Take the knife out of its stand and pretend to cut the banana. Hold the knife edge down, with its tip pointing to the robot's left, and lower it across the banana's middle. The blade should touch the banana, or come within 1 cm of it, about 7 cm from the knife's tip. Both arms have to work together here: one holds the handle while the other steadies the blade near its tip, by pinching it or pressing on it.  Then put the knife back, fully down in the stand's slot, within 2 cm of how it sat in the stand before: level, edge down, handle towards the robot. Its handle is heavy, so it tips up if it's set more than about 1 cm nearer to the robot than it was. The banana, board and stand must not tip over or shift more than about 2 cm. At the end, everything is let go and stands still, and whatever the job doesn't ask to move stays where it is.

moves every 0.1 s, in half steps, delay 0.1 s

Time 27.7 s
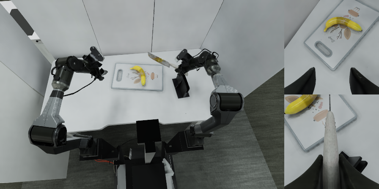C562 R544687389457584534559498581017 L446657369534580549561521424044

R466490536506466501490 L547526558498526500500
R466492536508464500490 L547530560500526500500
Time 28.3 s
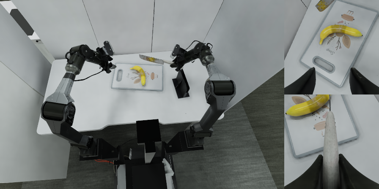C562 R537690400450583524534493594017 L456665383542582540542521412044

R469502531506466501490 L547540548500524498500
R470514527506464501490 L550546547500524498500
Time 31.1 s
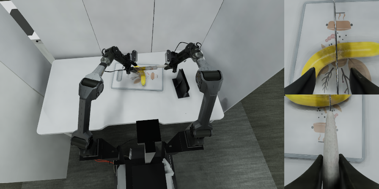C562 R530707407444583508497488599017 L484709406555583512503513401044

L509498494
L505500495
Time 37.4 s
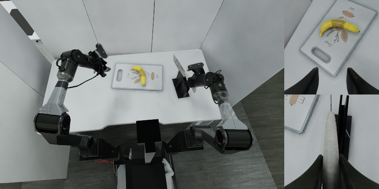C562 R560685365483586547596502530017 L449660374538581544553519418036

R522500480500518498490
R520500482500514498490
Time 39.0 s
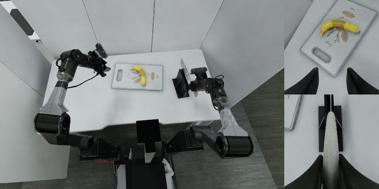C562 R565688361490587548598501518017 L449660374538581544553519418036

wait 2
R498502502
R495508503502496500490
R497514504
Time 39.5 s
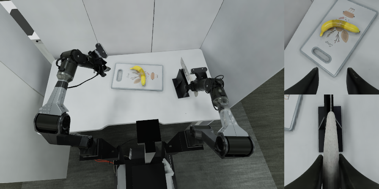C562 R565688361491587549598501518017 L449660374538581544553519418036

R498522502
R496530499
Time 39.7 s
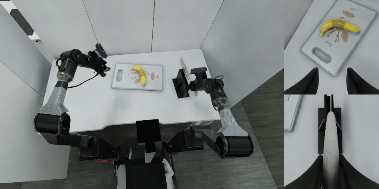C562 R564689361491586550598500519017 L449660374538581544553519418036

R496538497
R496548497
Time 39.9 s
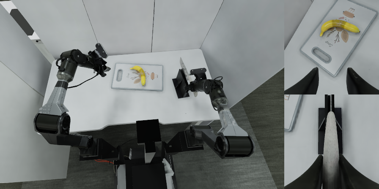C562 R564690361490586550598500519017 L449660374538581544553519418036

R496552499
R498542500
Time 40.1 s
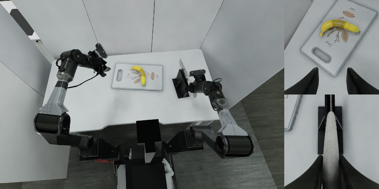C562 R564693361490586551598500520017 L449660374538581544553519418036

R498536500
R498534500
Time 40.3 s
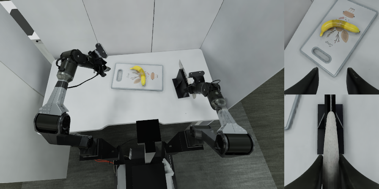C562 R564696361490586551598500520017 L449660374538581544553519418036

R498534498
R498530498
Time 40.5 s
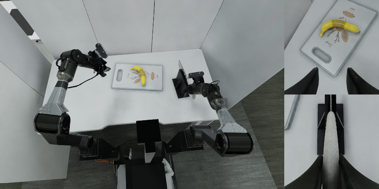C562 R564698362490586551598500520017 L449660374538581544553519418036

R500528498
R500528498
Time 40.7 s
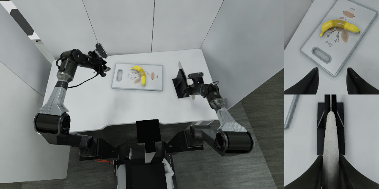C562 R564699362490586551598500520017 L449660374538581544553519418036

R501528496
R501526496494502501490
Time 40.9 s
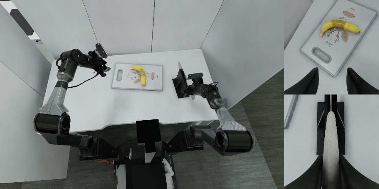C562 R564700362490585551598500520017 L449660374538581544553519418036

R501524496494502501490
R499520496
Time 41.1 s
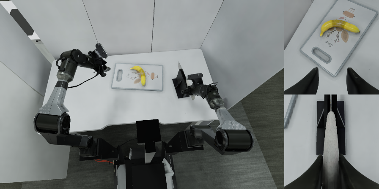C562 R564701362490586551598500520017 L449660374538581544553519418036

R499516496
R499514496
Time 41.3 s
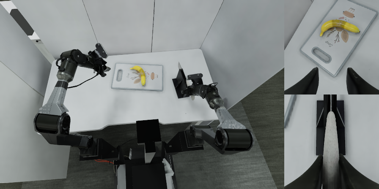C562 R564702362490586551598500520017 L449660374538581544553519418036

R499514494
R499514494
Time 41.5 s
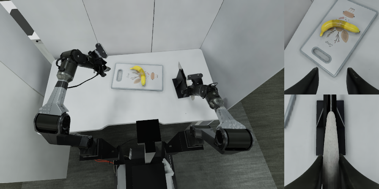C562 R564702362490586551598500519017 L449660374538581544553519418036

R499512496
R500508498
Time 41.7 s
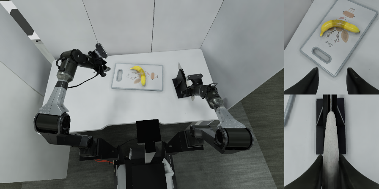C562 R564703362490586549598500519017 L449660374538581544553519418036

hold
hold
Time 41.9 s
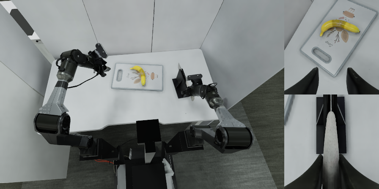C562 R564704361490587549598500519017 L449660374538581544553519418036

hold
R500500500500500500540
R500500498500500500540
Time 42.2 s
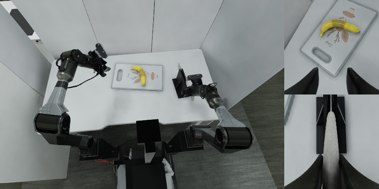C562 R564704361490587549598500519021 L449660374538581544553519418036

R500500498500500500535
R498502498500498502515
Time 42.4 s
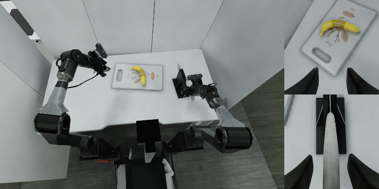C562 R564703362490586549598500519051 L449660374538581544553519418036

hold
hold
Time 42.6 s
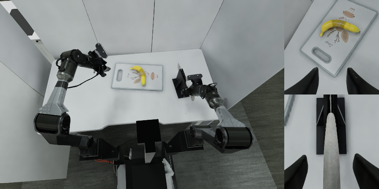C562 R564703362490586549598500519059 L449660374538581544553519418036

hold
hold
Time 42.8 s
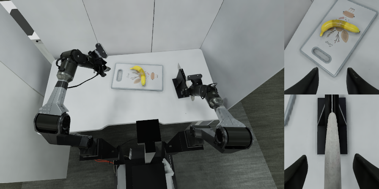C562 R564704362489586549598501520059 L449660374538581544553519418036

R503482495
R502464490
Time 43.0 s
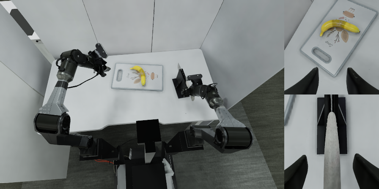C562 R564704361489586549598501520059 L449660374538581544553519418036

R501440486
R503420484
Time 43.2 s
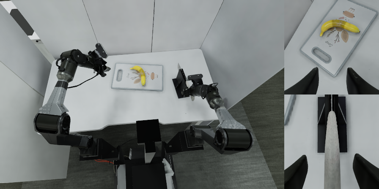C562 R564701361489587549598502520059 L449660374538581544553519418036

R505420483
R505426483
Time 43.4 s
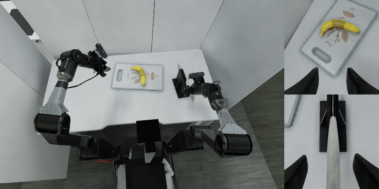C562 R564695360488586549598502521059 L449660374538581544553519418036

R505452487
R504472491
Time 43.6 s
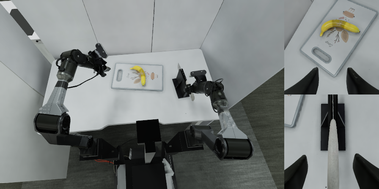C562 R564690359488586549598502521059 L449660374538581544553519418036

R503486495
R504488499
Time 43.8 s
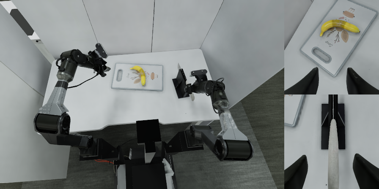C562 R564689358488587548598502521059 L449660374538581544553519418036

R504488499
R504488501
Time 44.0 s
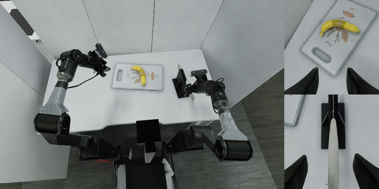C562 R564689358488587548598502521059 L449660374538581544553519418036

R502492500
R502496500
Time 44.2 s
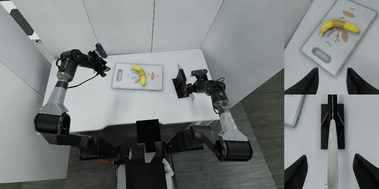C562 R564688358488587549598502520059 L449660374538581544553519418036

hold
hold
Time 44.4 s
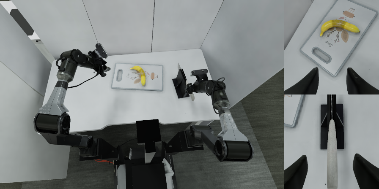C562 R564688358489586549598501520059 L449660374538581544553519418036

hold
hold
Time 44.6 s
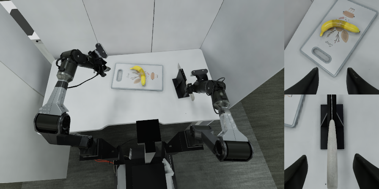C562 R564688358489586549598501520059 L449660374538581544553519418036

hold
hold
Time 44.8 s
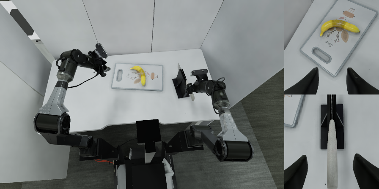C562 R564688358489586549598501520059 L449660374538581544553519418036

hold
hold
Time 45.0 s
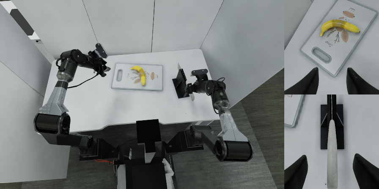C562 R564688358489586549598501520059 L449660374538581544553519418036

hold
hold
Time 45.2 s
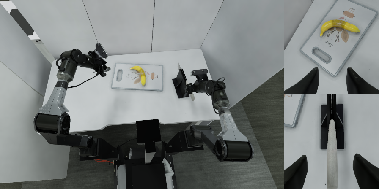C562 R564688358489586549598501520059 L449660374538581544553519418036

hold
hold
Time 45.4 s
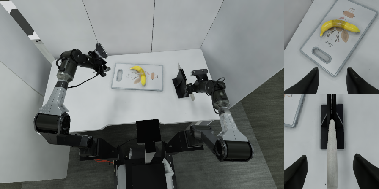C562 R564688358489586549598501520059 L449660374538581544553519418036

hold
hold
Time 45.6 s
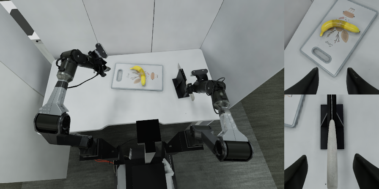C562 R564688358489586549598501520059 L449660374538581544553519418036

done
